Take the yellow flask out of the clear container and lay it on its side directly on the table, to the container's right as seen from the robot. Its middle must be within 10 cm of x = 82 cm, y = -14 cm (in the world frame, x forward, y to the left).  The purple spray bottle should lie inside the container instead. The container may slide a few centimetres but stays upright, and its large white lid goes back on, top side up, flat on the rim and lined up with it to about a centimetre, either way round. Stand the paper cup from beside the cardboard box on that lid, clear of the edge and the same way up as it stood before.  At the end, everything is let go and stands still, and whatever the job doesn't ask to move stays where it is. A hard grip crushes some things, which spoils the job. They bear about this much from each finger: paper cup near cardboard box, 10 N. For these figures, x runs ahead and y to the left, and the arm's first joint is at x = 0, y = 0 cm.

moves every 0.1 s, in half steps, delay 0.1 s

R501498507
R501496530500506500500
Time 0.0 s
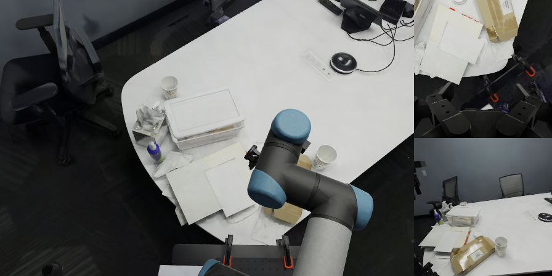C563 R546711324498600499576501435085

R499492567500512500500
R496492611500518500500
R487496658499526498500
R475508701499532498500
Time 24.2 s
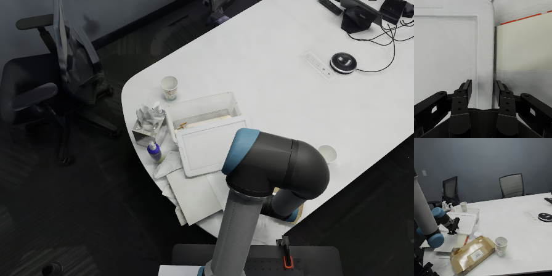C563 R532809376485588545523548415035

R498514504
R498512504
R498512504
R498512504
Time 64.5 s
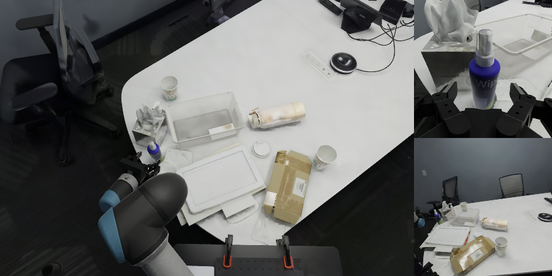C563 R445799380532547582593500464076

R517524540
R518524542
R515520532
R514518530
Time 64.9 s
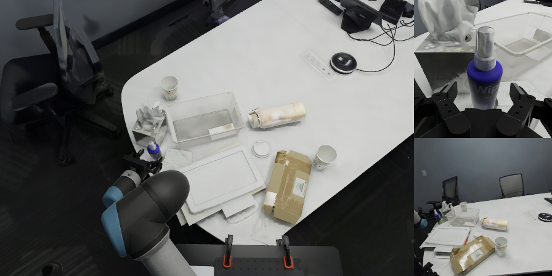C563 R447801384532547582593500464076

R514516527
R511512520
R507508515
R505506509500500500460
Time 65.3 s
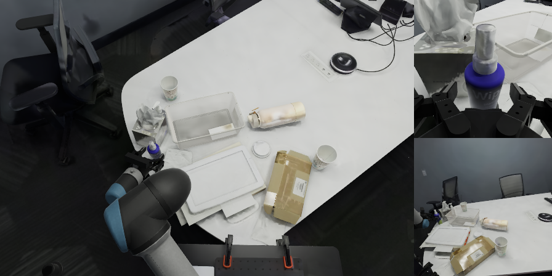C563 R448803387532547582593500464076

R504504505500500500460
R502502503500500500460
R502502503
R502502503500500500460
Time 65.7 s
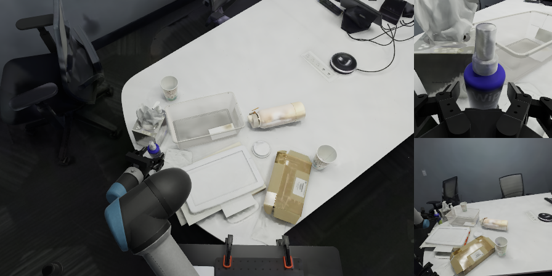C563 R448803388532547582593500464055

R501502502500500500460
R501502502500500500460
R502502499500500500460
R502502499500500500460
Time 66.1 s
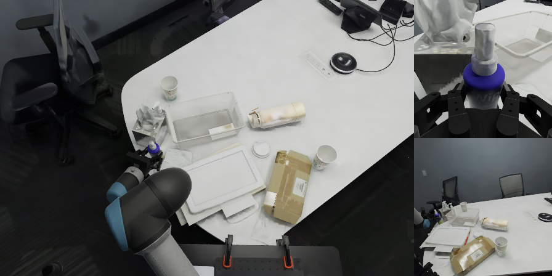C563 R449803388532547582593500464047

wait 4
R502490499497502500490
R502478499494502502490
R502466499492504503490
R500456497492504506490
R500446500491506507490
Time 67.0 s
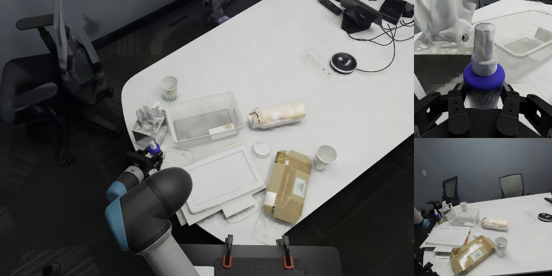C563 R449802388532550581593500463047

R498444501492506509490
R500442500484510515490
R499440498476512519490
R499448498476512519490
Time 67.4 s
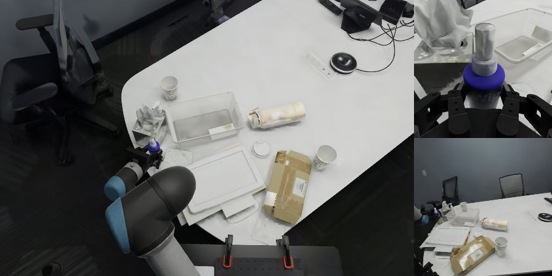C563 R449797387532556577592501460047

R500446497470516524490
R502446496466520527490
R502444493461522531490
R502442493456524535490
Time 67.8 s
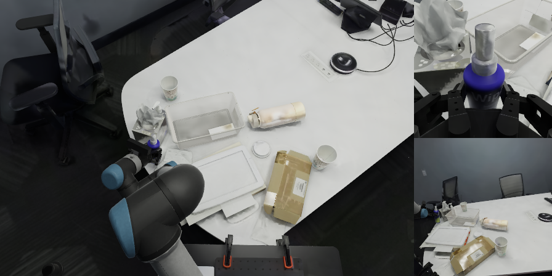C563 R449792387531569566589504454047

R504440492455526536490
R502438493455526536490
R502436493455526536490
R499436493455526536490
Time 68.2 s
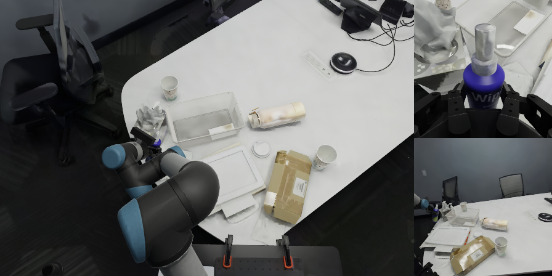C563 R450788386526584547583506444047

R499434493455526536490
R499434493455526536490
R499434496453526537490
R499434496453526537490
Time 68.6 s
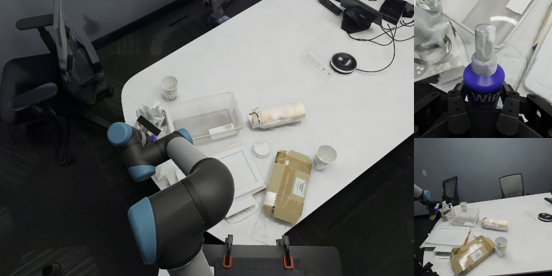C563 R451782384517595526575504434047

R499432496453526537490
R499432496455526536490
R499442498466520527490
R498454501478514517490
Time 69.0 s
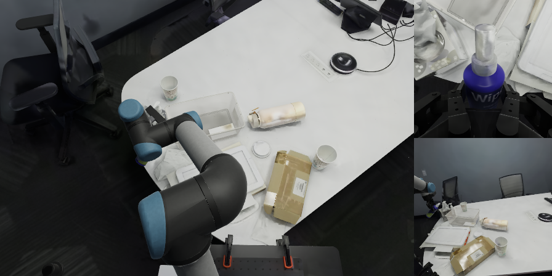C563 R451777383506600507569501427047

R498466504489508511490
R497474505497504505490
R497478505
R497480505
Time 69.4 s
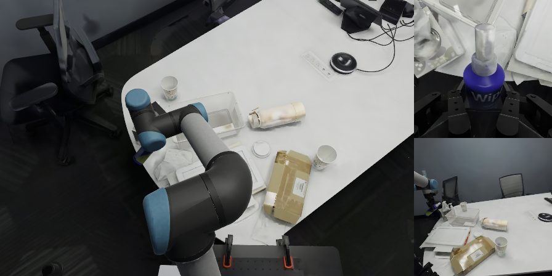C563 R451774383501600499565499424047

R497484505
R498488504
R500494503
hold
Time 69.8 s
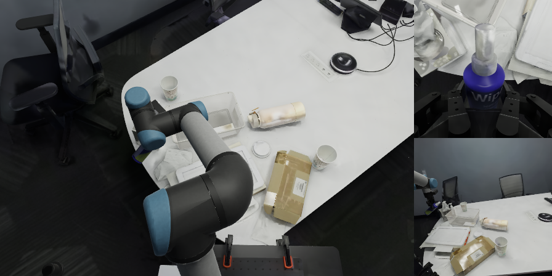C563 R450772383500600500565500424047

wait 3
R502504499
R500504497
R500504497
R500504497
R500504497
hold
R509508511495502504490
R533522548489510511490
R573542598479524525490
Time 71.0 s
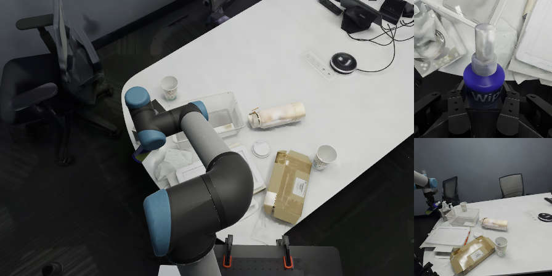C563 R451773384499600499565500424047

R622560654470538539490
R671572696464550554490
R648558664470542546490
R676556674473548552490
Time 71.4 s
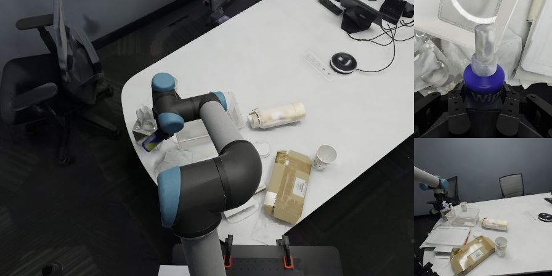C563 R466780402482598488552499415047

R694552671477550554490
R655538632482540542490
R659534624485540542490
R630526596489532534490
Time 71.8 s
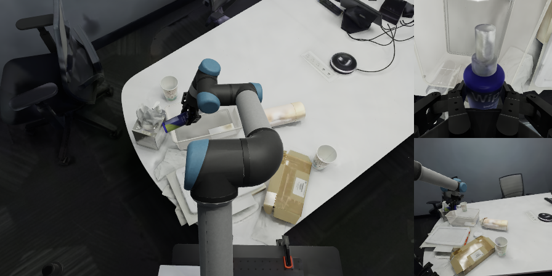C563 R483785418463592485537499407047

R593518566493522523490
R560512544497514515490
R534506524499508508490
R517502512499504506490
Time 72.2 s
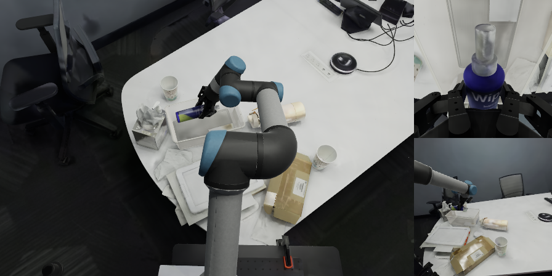C563 R496787427452587486528500404047

R508502507
R504500505
R502500503
hold
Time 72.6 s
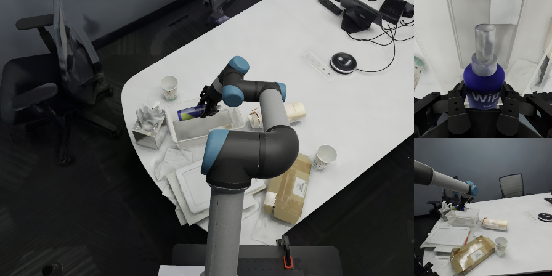C563 R497788428450586486526500404047

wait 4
R500512500
R500524500
R500536500
R500544500
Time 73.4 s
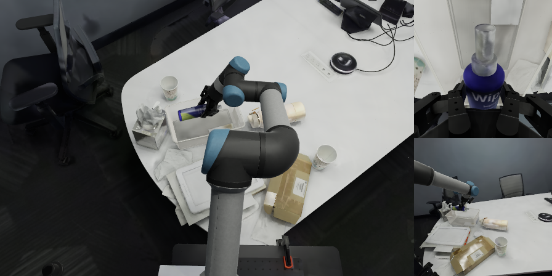C563 R497789429450585486526500404047

R499548498
R499552498
R499552498
R499552498
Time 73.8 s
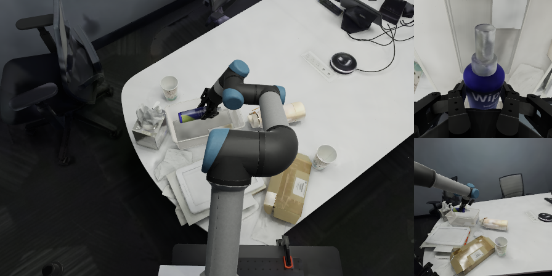C563 R497795429450585487526500404047

R500552497
R500552497
R499554496
R499554496
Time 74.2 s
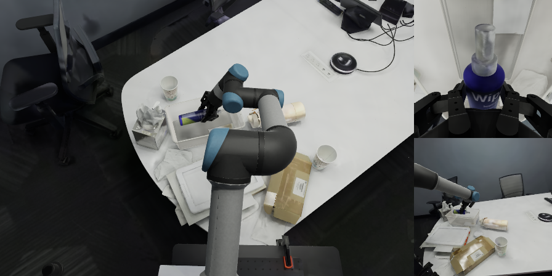C563 R497800429450585487526500404047

R499554496
R500554497
R500554497
R500554497
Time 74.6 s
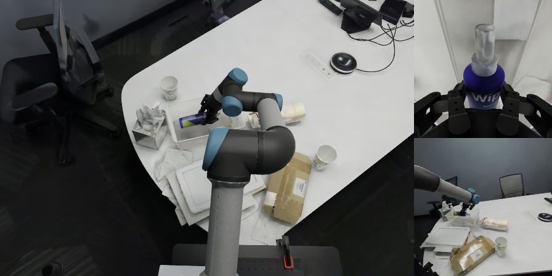C563 R497807429450585487526500404047

R499552498
R499552498
R500550500
R500550500
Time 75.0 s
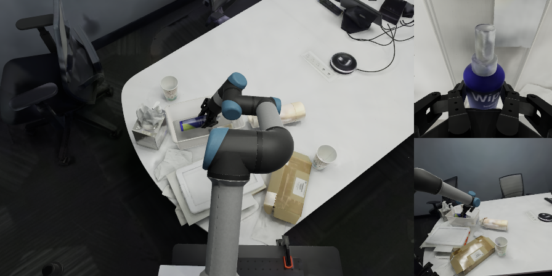C563 R497812429450585486526500404047

R500550500
R500548500
R500546500
R500534500
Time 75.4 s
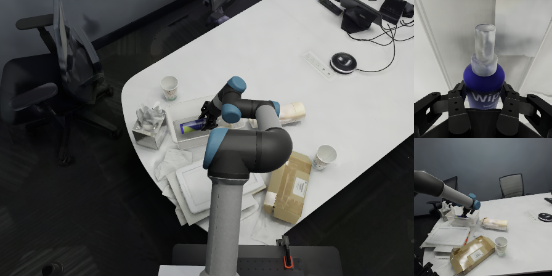C563 R497818428450585486526500404047

R500524500
R500514500500500500519
R498506501500500500519
R500502503500500500519
